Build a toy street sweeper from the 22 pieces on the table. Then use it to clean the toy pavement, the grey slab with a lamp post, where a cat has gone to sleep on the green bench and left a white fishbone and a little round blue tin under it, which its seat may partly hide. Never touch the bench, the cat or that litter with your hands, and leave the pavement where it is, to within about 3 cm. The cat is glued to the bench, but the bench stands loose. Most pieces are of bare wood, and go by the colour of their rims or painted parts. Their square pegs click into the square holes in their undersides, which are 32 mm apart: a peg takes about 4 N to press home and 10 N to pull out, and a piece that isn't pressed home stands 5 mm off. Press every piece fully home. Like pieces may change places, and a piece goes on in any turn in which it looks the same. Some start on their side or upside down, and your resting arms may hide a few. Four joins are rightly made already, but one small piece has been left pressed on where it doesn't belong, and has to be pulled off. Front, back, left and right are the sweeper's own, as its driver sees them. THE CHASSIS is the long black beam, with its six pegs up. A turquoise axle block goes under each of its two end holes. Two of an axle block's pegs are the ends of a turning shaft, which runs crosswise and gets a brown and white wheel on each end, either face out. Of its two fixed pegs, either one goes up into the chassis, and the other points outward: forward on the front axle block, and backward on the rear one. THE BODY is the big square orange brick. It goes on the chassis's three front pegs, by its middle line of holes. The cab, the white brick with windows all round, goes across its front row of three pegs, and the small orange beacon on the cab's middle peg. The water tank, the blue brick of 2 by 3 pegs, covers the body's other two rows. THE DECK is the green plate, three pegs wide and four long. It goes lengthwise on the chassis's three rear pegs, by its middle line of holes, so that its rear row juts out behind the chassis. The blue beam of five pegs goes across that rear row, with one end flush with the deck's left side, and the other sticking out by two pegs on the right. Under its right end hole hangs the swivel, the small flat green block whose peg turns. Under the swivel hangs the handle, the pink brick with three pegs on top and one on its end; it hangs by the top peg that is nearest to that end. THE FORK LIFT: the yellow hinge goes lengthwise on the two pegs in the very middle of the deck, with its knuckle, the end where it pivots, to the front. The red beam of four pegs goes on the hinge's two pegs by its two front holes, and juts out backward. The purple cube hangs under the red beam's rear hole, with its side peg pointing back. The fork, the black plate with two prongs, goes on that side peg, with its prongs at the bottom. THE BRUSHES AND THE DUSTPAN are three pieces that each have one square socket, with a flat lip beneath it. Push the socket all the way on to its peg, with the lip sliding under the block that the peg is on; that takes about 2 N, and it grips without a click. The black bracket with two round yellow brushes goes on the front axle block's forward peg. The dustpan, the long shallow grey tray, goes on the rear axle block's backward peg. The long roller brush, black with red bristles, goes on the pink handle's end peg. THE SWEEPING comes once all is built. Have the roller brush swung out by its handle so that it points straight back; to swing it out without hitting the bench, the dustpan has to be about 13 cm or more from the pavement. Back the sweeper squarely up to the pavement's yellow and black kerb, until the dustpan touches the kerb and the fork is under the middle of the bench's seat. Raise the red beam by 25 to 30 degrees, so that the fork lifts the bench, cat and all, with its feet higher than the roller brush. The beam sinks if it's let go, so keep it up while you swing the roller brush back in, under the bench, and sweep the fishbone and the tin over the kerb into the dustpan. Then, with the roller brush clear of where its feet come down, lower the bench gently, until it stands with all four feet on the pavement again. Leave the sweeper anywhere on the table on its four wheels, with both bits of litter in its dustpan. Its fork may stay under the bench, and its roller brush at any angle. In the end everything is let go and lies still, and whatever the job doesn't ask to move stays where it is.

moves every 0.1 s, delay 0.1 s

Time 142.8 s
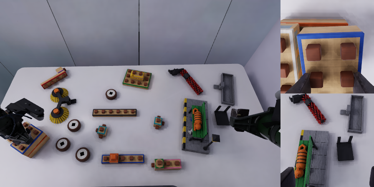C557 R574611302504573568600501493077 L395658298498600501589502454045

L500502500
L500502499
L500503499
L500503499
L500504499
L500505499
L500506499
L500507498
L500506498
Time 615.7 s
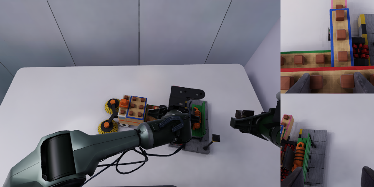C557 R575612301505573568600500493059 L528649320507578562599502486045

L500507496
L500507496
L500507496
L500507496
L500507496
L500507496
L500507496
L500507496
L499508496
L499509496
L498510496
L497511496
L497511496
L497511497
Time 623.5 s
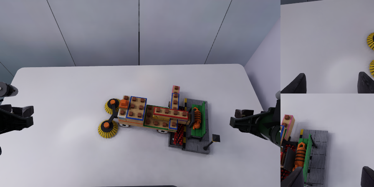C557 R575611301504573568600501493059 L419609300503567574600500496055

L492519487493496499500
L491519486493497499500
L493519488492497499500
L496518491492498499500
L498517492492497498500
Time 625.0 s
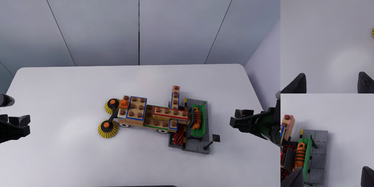C557 R575611301504573568600501493059 L416613296500570572600500500055

hold
hold
hold
hold
hold
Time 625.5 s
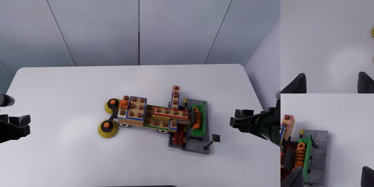C557 R575611301504573568600501493059 L416613296501570572600499500055

hold
hold
hold
hold
hold
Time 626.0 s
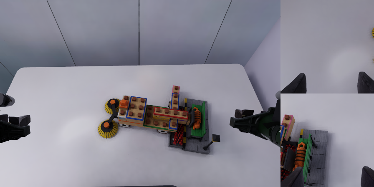C557 R575611301504573568600501493059 L416613296501570572600499500055

hold
hold
hold
hold
hold
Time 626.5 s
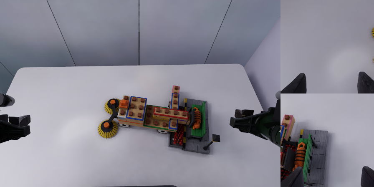C557 R575611301504573568600501493059 L416613296501570572600499500055

done
